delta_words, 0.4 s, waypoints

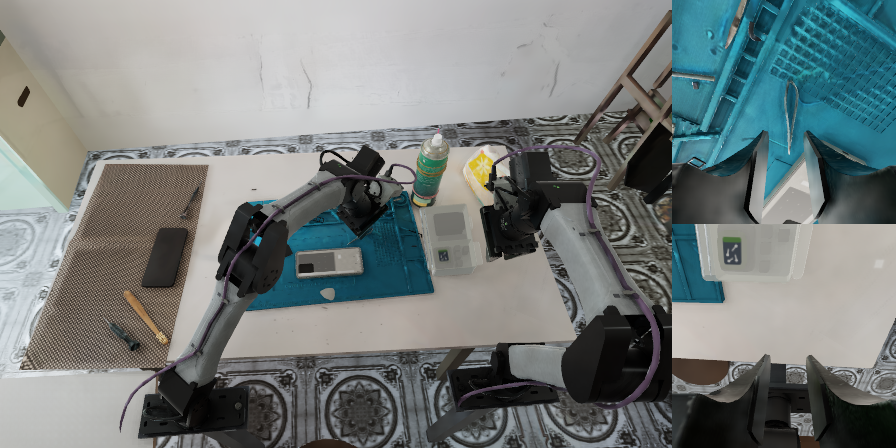R 326 745 425, -3 95 32, 99 0 11, 33. L 49 871 568, 32 92 21, 58 -1 -81, 31. Camera 906, -1 83 56, 100 1 0

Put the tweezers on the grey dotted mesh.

R right 0 tipaway 0 open 1 L right 4 up 14 tipaway 1 ccw 1 tipright 1 open 1
